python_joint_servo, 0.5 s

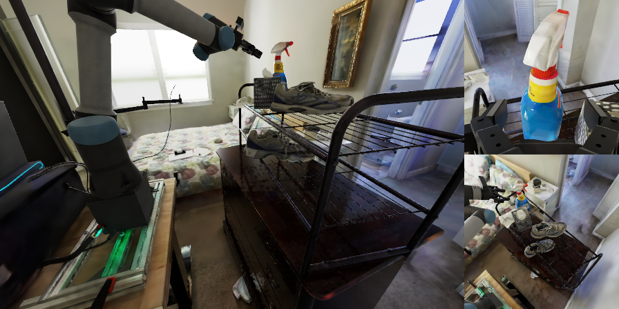R joints -154 -73 89 -156 -129 28, 651 289 541, 81 -30 -50, -35 -94 0, 75. Camera 283 -555 442, 21 88 -43, 97 -26 -5
arm.servo_j([-2.692, -1.278, 1.555, -2.720, -2.249, 0.485])
arm.gripper.move(0.075)

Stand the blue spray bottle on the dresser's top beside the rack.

arm.servo_j([-2.711, -1.249, 1.542, -2.747, -2.234, 0.470])
